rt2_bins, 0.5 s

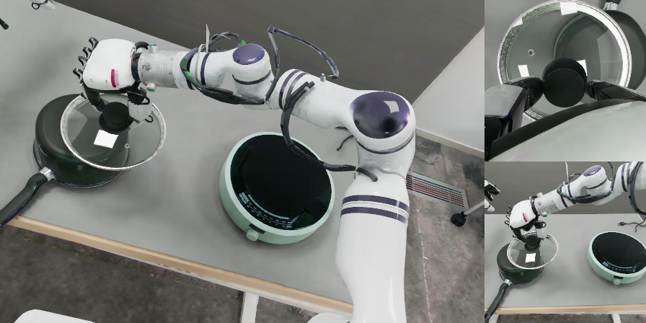R 327 414 176, 0 0 -100, 1 100 0, 46, tips 6 37 159, 5 109 163, -11 70 90, -29 70 82, -48 72 76. Camera -113 212 801, 59 -7 -80, 29 -91 30

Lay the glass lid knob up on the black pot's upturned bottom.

0 127 158 120 127 128 126 255 128 128 128 128 128 128 128 128 128 128 128 128 128 128 128
